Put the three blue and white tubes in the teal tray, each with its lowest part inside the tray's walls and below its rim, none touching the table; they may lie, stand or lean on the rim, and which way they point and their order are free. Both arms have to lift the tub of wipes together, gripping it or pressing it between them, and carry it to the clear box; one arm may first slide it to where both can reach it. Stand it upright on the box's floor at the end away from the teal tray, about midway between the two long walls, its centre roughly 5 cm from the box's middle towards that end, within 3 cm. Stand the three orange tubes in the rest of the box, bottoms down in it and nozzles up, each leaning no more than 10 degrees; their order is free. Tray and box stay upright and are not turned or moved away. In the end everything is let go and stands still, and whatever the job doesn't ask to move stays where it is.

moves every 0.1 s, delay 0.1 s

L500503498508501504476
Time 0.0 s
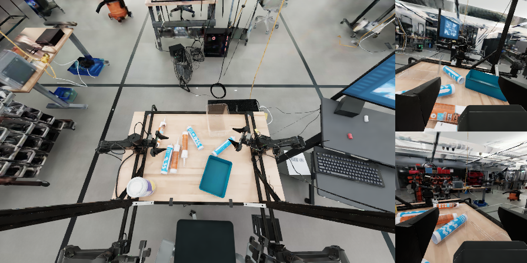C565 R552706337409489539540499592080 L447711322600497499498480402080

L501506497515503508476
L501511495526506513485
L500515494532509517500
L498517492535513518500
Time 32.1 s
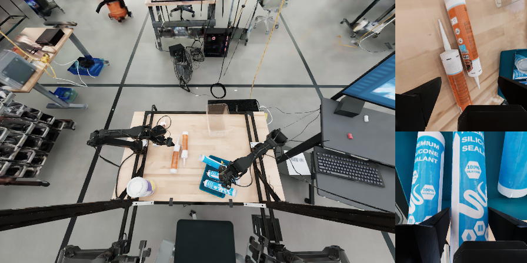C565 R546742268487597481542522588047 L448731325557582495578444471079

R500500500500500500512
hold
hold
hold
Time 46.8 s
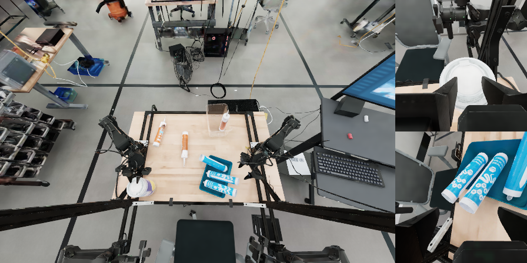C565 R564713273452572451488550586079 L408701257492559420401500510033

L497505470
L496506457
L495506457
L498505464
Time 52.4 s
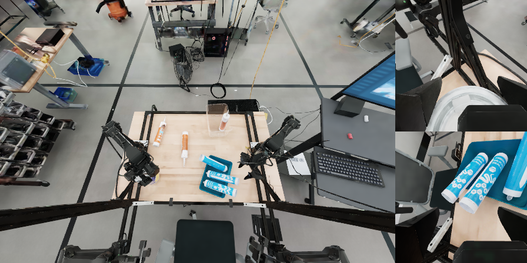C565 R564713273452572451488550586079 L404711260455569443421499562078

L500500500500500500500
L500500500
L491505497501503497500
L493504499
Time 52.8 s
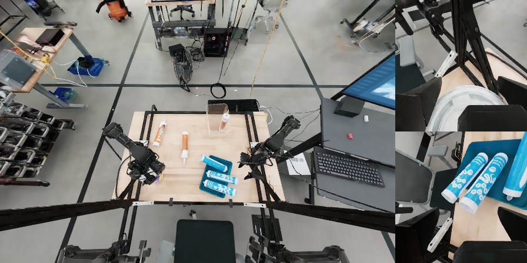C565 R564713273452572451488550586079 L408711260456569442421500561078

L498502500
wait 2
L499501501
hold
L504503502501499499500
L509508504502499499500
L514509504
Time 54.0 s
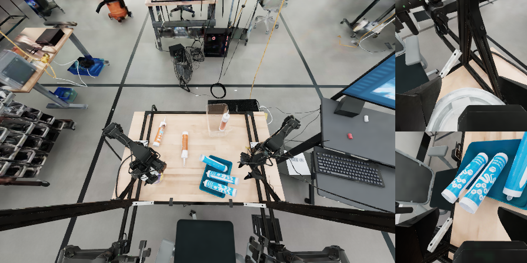C565 R564713273452572451488550586079 L412710261458567439418501557078

L534504506502491499500
L546512510504490495500
L545507511503489498500
L533507509503492498500
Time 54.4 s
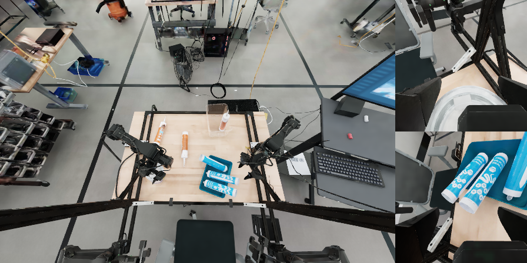C565 R564713273452572451488550586079 L424708262466565433411501546079

L529506510504492499500
L524505508503494498500
L513504507502496502500
L511505506502497501500
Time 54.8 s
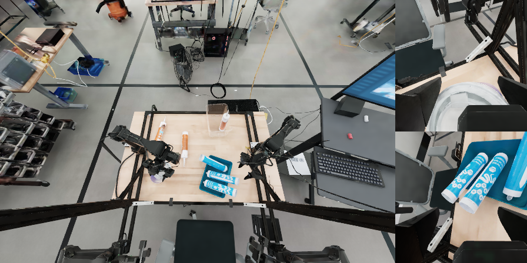C565 R564713273452572451488550586079 L437710265475569432408504538079

L510506506502497502500
L508506505502498501500
L507505504
L504505503
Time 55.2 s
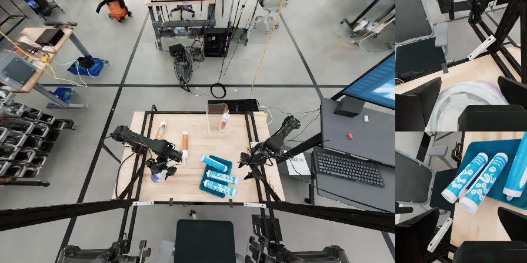C565 R564713273452572451488550586079 L439711266476569432406502535079

L504505503502499501500
L504504503
L505504503
L506505504
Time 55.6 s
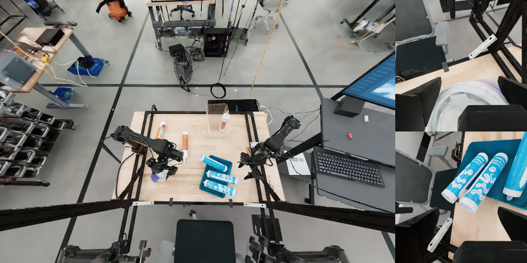C565 R564713273452572451488550586079 L441711267476569432406501534079

L505505503
L503504502
L500504501
L499505501
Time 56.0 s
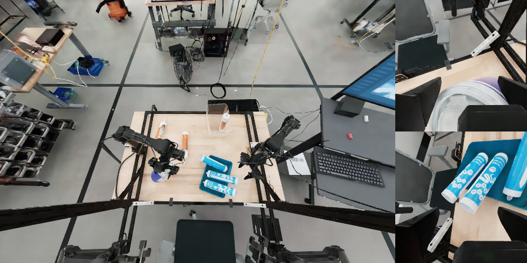C565 R564713273452572451488550586079 L443712268477570432406503535079

L499506501
L500500500500500500500
L500500500
L500500500
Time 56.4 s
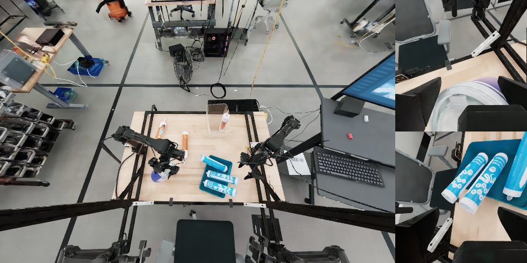C565 R564713273452572451488550586079 L443712267477570432406503535079

hold
hold
hold
hold
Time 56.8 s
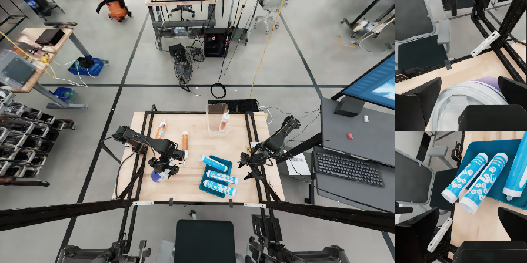C565 R564713273452572451488550586079 L443712267477570432406503535079

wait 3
R492500502501501501500
R484500503502501502500
R464499507504502506500
R449500510506502508500
R436499513506500511500
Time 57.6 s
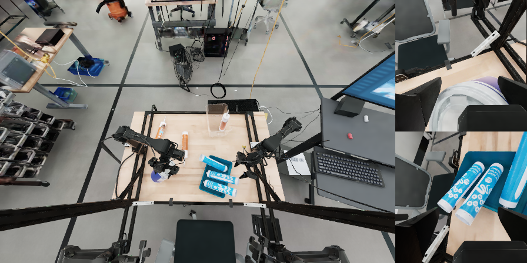C565 R554713275447572454487546588079 L443712267477570432406503535079

R430499515506498513500
R428499518506496515500
R429498517506494516500
R429497519506492518500
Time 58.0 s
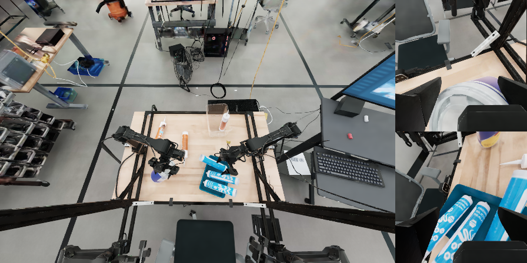C565 R526713281437565458476536590079 L443712267477570432406503535079

R429497520506491520500
R429497521508489523500
R430497522509488526500
R432497523512487530500
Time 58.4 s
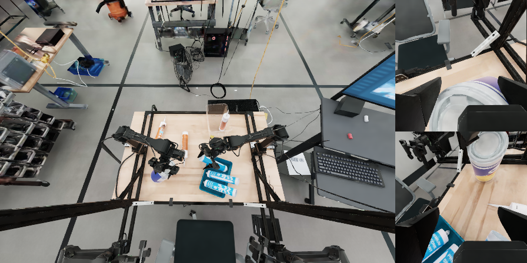C565 R498713289427549453456519588079 L443712267477570432406503535079

R433497524515487533500
R442502519519487534500
R451508514522488533500
R461516499515493521500
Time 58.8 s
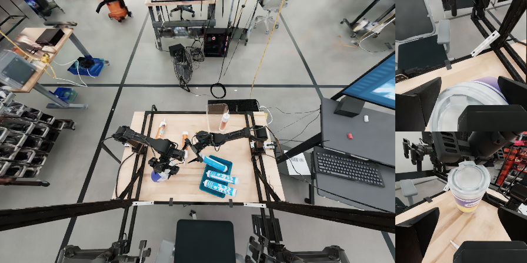C565 R472714297420525446441477577079 L443712267477570432406503535079

R466520488508497511500
R471519482502499503500
R473518482
R479510487
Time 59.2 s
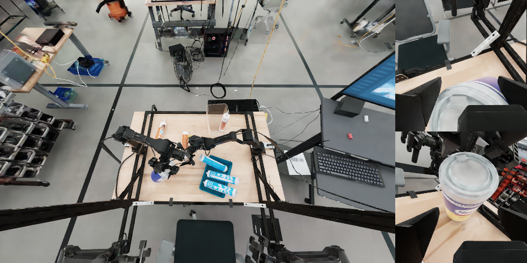C565 R459721292420519443441460570079 L443712267477570432406503535079

R484506489
R488503492
R489501494
R494502497
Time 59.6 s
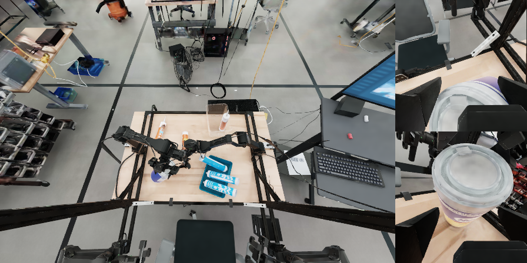C565 R452724288420519443441460570079 L443712267477570432406503535079

hold
hold
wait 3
R499499500 L498502499500500499500
R497498499 L497503499501500498500
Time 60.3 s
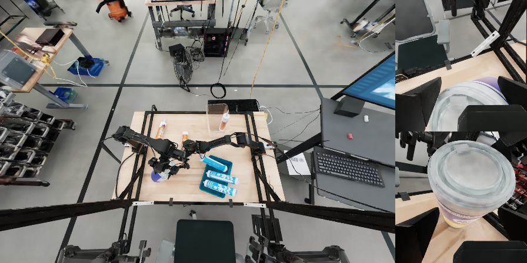C565 R451724287420519443441460570079 L443712267477570432406503535079

R495496498498500500500 L492503498502500496500
R493495498 L489501497502500495500
R490494497498501499500 L485501496503500492500
R487493496498501498500 L482502495504500491500
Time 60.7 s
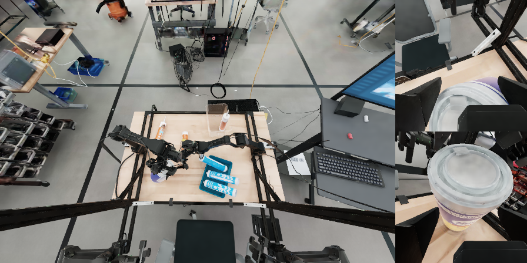C565 R449723286420518443441462571079 L440712266482572433407510535079

R486493495497500498500 L480503494504500490500
R486493495497500498500 L479503494504500489500
R488495496 L479504494504499489500
R489496497498501499500 L479504494504499489500
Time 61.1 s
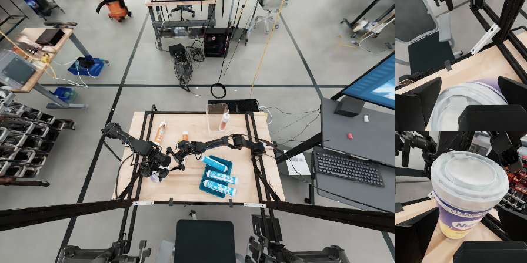C565 R444720284420518443440465573079 L432712263494578437410522537079

R492498498 L480505494504499490500
R495499499 L481505495504500490500
L483506495504500490500
L484507496504500491500
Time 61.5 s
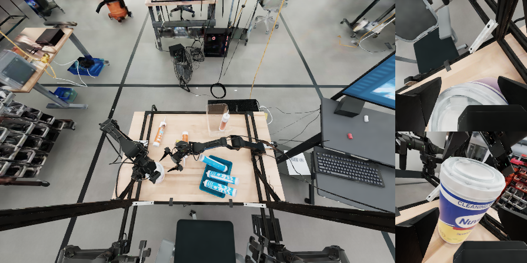C565 R441719284420518443441467574079 L423714261507582443414534539079

L486506496503499492500
L487505497503499493500
L490505497502499494500
L492504498502500495500
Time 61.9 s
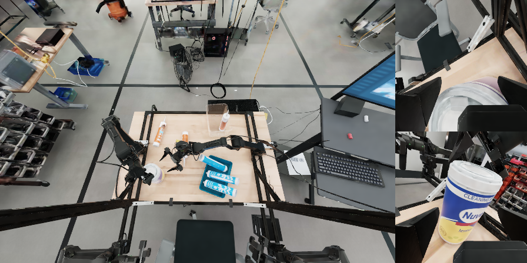C565 R441719284420518443441467574079 L418716259515583446418541540079

L495503499
L499502500
hold
hold
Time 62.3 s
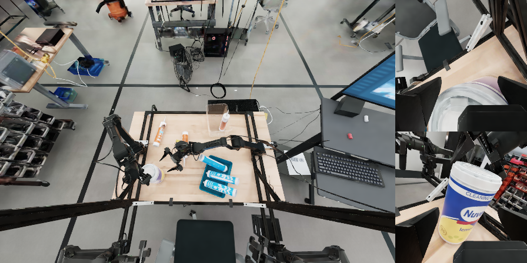C565 R441719284420518443441467574079 L416716259518583447419543540079

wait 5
R502501497498503496500 L497502500500500498500
R503499494497507493500 L493504499501500495500
R509500487494516486500 L490502497502500495500
R514499482491523482500 L488498496
R522499479490530483500 L486495495
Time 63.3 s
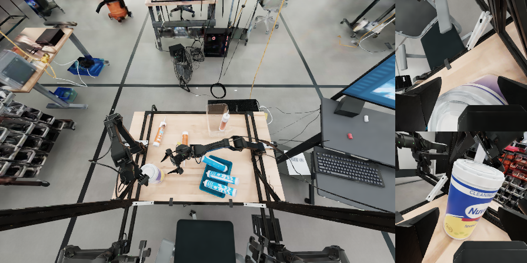C565 R443719280415527455449478583079 L414717259523583449422547541078

R527498480490534486500 L487494494
R533497480491535491500 L488484499497498496500
R536498481492535495500 L489477505495497493500
R537498483493531500500 L492475520491487496500
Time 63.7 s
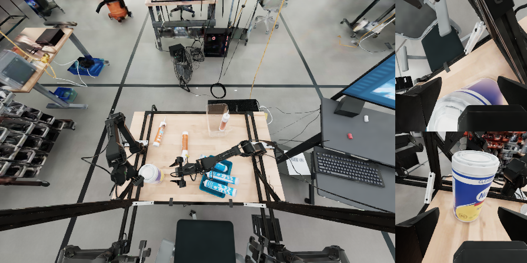C565 R455718271408538493490493599079 L409713258526582448423550540078

R536497485494528503500 L495477532488477500500
R526497491496520504500 L497485540484469507500
R517498494497512503500 L500490543482466510500
R507498498499505502500 L502498541480467513500
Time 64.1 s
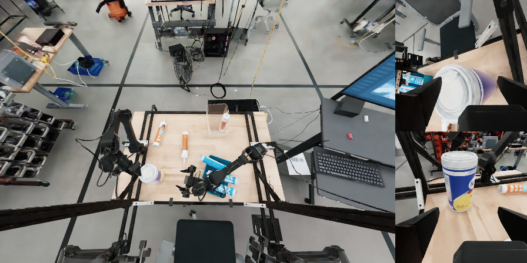C565 R467716266409535523524499597079 L407706271543573447415553504078

R503500499 L503503538479468514500
L504512528478470515500
L504517520477471515500
L503525505478474514500
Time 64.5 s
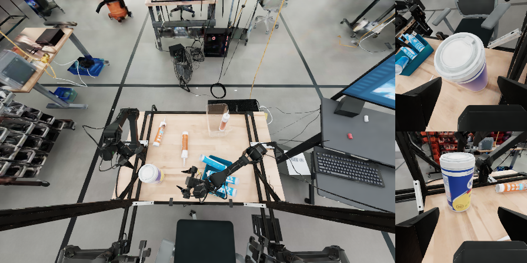C565 R468716265409534525527500596079 L408708285554566448417529452078

L502532493479476512500
L502526490484483508500
L501517492489490504500
L501507496495496502500
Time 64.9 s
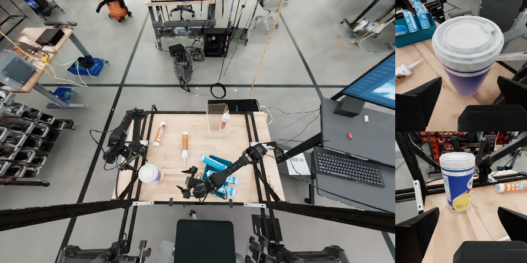C565 R468716265409534525527500596079 L410718283561561448433503425078

L500502499
hold
hold
hold
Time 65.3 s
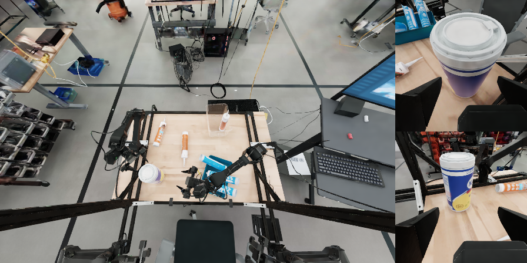C565 R468716265409534525527500596079 L410720283561560448435501424078

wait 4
L503505498
L505511497499499499500
L506520497
L505525497
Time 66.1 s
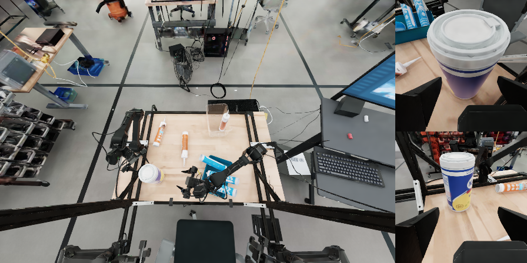C565 R468716265409534525527500596079 L411722282561559448435500424078

L505523497
L504519497
L505511497
L507507496
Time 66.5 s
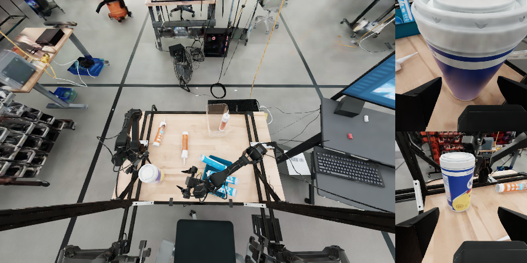C565 R468716265409534525527500596079 L413730281562559448436500423078

L509503496
L511502497
L514502497500496499500
L515501495499493499500
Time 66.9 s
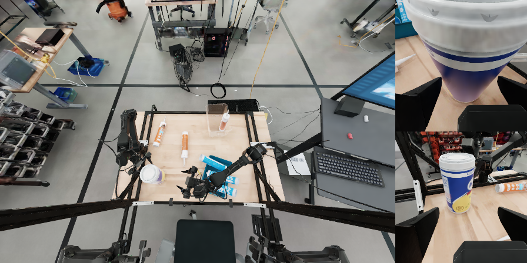C565 R468716265409534525527500596079 L416731279562559448436499423078

L515501495498490499500
L515501496499490499500
L509501498500493499500
L504501500
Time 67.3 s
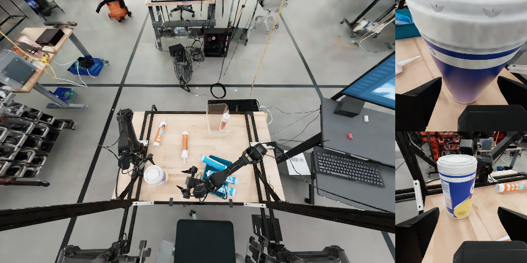C565 R468716265409534525527500596079 L422732277568557454445498416078

hold
hold
hold
hold
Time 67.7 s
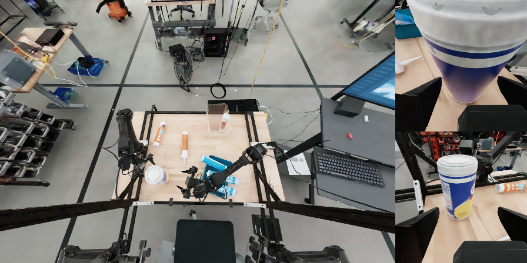C565 R468716265409534525527500596079 L422732277569557455447499415078

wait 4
L505500499500497499500
L509500498499494498500
L514500497498490498500
L517500496498488498500
L519499496498487498500
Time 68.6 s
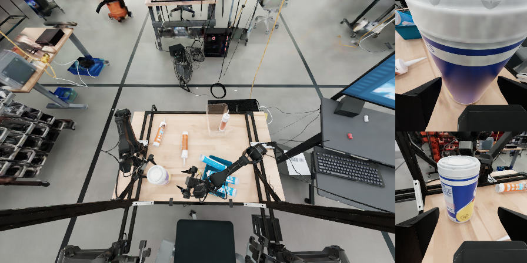C565 R468716265409534525527500596079 L426732276574555462455499411078

L520499496499486498500
L520499498499486497500
L520499498498487497500
L515499499499490498500
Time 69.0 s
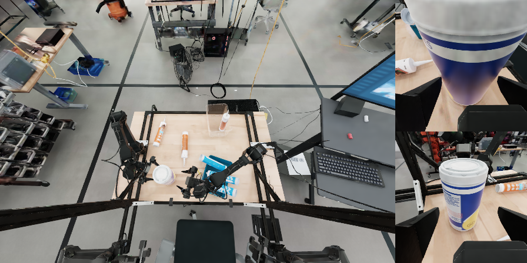C565 R468716265409534525527500596079 L434733275582552477472501404078

L511499499499493499500
L500498500499496499500
L492496501
L485487502499499496500
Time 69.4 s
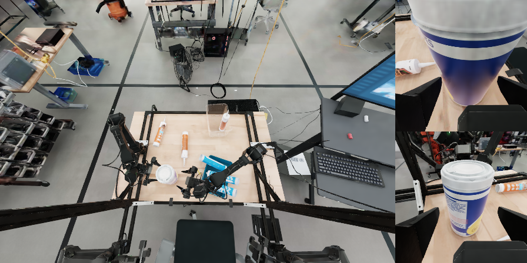C565 R468716265409534525527500596079 L437733275585551484481501402078

L483480501498499494500
L481470501497498491500
L480464501497497489500
L485471501498498491500
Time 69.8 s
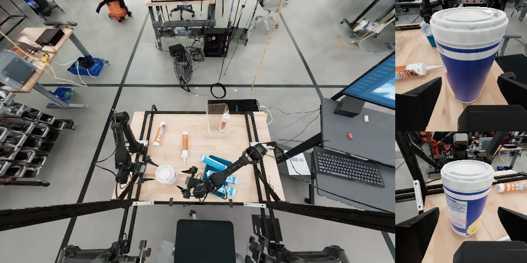C565 R468716265409534525527500596079 L430724276590542485483502401078

L490481500498499495500
L496492500
L498496499
hold
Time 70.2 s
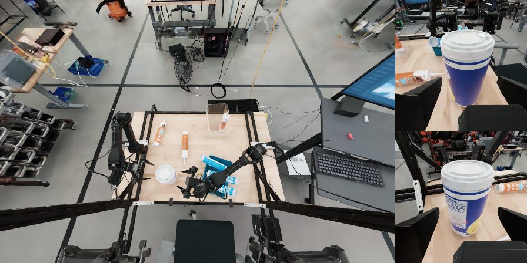C565 R468716265409534525527500596079 L426717276593535486485501401078

hold
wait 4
R493502502 L507503499
R487506503 L515508498
R482507505 L520509497
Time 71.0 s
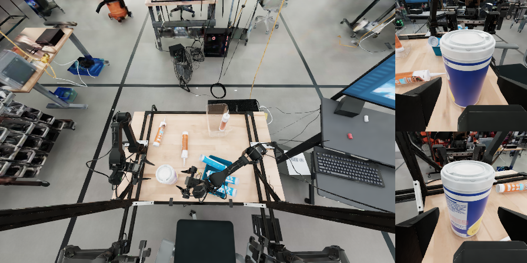C565 R467717266409534525527500596079 L428718276593535486485500401078

R480508506 L520507497
R484504503 L516504498
R488502503 L512502498
R492501502 L508501498
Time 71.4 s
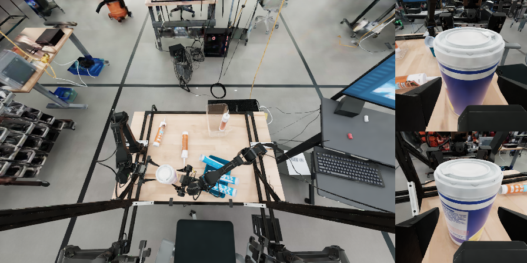C565 R460719268409534526527500596079 L435720275593535486485500401078

R495500502 L505501500
R496500503499500501500 L503501500
R496499503 L503501500500499500500
R496500504500501500495 L503499500499499499495
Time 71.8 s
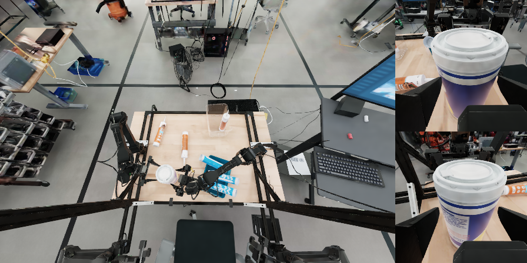C565 R458719268409534525527501596079 L437721274593535486485500401078

R497499505500501501495 L502499501499499499495
R498500503500501500492 L501500500500499500495
R499501502500500500495 L501499500500500500506
R499500502500500500495
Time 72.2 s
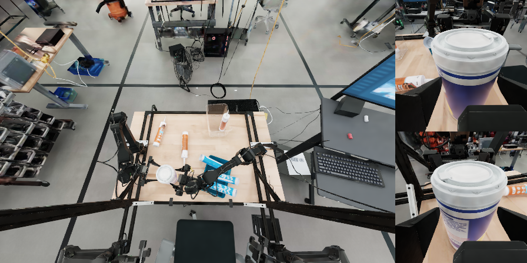C565 R457719269409534525527501596078 L438720274593535486485500401078

R499500502500501500506
R499500502
R499500502
R499500502
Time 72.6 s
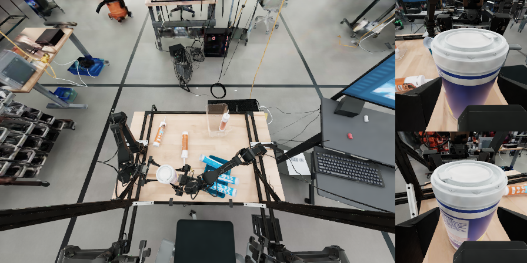C565 R457719269409534526527500596078 L438720274593535486485500401078

R498500502
R499493503499500501500 L501495501
R499486504 L502491502499499499500
R502480510499500502500 L505482507
R505475515 L507476512499498499500
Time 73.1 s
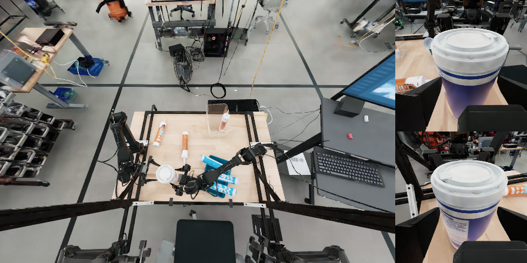C565 R458717269409534526527501596078 L438719275593535486485500401078

R511472526500499501500 L512471523
R515470534500498501500 L516468531499497499500
R519471540501497501500 L520469537500497499500
R520473542 L520470538500497499500
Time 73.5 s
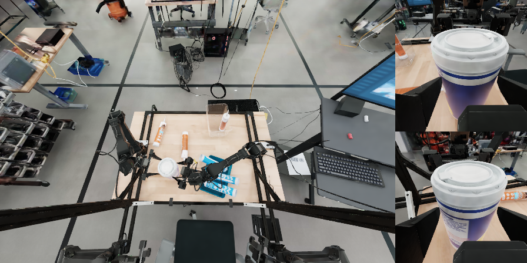C565 R463707279409533523525501597078 L443708284593535488487500401077

R521475543500497501500 L522472540500497499500
R521476543500497501500 L522472540500497498500
R522478544501497501500 L523474540501497498500
R522479543501496501500 L523475540501496498500
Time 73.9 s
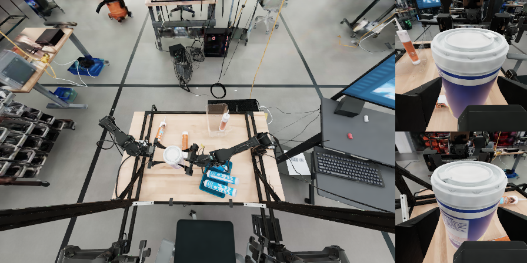C565 R472697296408533519521501598078 L452698300593535492492500400077

R523481543501496501500 L524476541501496498500
R524482542501496500500 L524477539501497498500
R526484541501496500500 L525478538501497499500
R526483542501495500500 L526479539501497499500
